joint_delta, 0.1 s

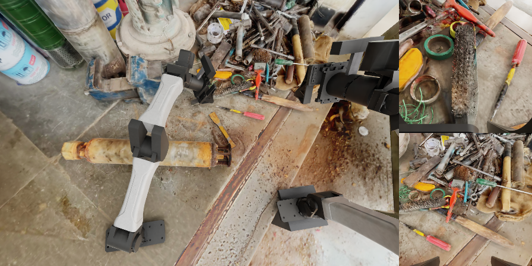R joints 0 73 72 -41 0 -1, 341 -309 234, 75 -1 -66, 0 -100 2, 74. L joints -24 164 156 -52 46 42, 507 -35 26, 2 -80 -60, -99 -12 12, 62. Camera 98 70 663, 35 -5 -94, -14 -99 0

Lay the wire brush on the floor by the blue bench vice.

L497520529491499494459
